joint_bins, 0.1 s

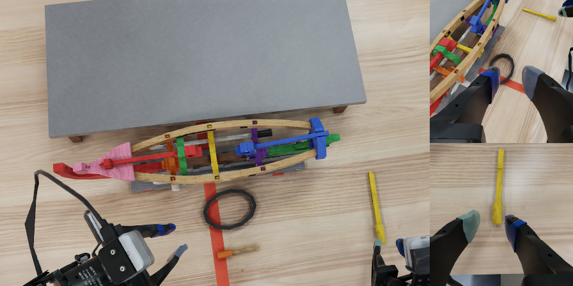R joints -23 55 -52 88 69 -25 40, 148 -254 48, 75 0 -66, -1 -100 -1, 28. L joints -8 -65 64 108 -30 -9 -15, 186 57 170, 38 -82 -42, -91 -42 0, 22. Camera 130 14 824, 26 -3 -97, -12 -99 0

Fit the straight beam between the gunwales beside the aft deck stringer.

128 126 128 126 128 126 127 69 128 128 128 128 128 128 128 59
